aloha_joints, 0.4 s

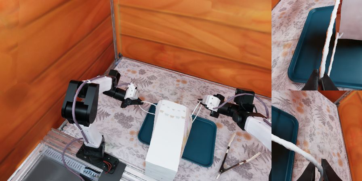R joints 19 94 62 -3 -47 -70, 383 -62 197, 32 86 -40, 78 0 63, 9. L joints 11 87 51 -44 65 93, 292 206 149, 24 -88 -42, -96 -16 -21, 5. Camera -215 24 849, 61 26 -75, 40 -92 1
[0.187, 1.516, 0.888, -0.763, 1.130, 1.618, 0.05, 0.325, 1.642, 1.075, -0.045, -0.820, -1.228, 0.10]

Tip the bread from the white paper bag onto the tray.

[0.212, 1.572, 0.882, -0.844, 1.143, 1.630, 0.00, 0.312, 1.686, 1.048, -0.032, -0.894, -1.198, 0.00]
